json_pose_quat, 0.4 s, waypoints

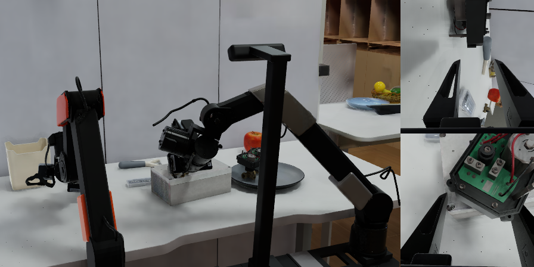R 250 78 98, 85 -1 -53, -1 -100 0, 62. L 443 295 49, 85 -37 -38, 33 -18 93, 36. Camera -902 494 528, 89 -36 -26, -38 -93 0
{"right": {"position": [0.250, 0.078, 0.098], "rotation": [0.002, 0.875, -0.007, 0.483], "gripper": 0.062}, "left": {"position": [0.443, 0.295, 0.049], "rotation": [0.464, 0.701, 0.444, 0.311], "gripper": 0.036}}

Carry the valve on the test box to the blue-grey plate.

{"right": {"position": [0.268, 0.076, 0.089], "rotation": [0.000, 0.875, -0.009, 0.484], "gripper": 0.063}, "left": {"gripper": 0.037}}
